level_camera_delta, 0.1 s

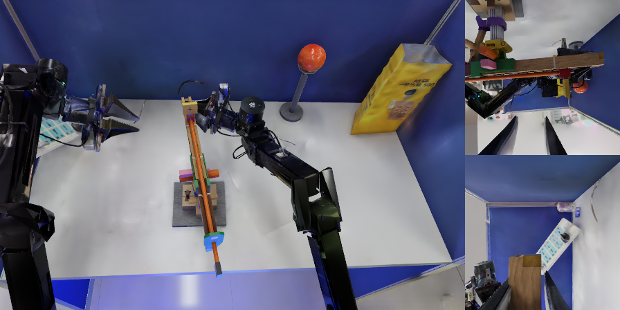R -65 665 582, -94 0 34, 0 100 0, 26. L -177 579 447, 85 50 15, -13 -7 99, 23. Camera 853, 7 84 54, 100 -8 0

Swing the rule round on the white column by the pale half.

R534498505501519500494 L500500500500500500501
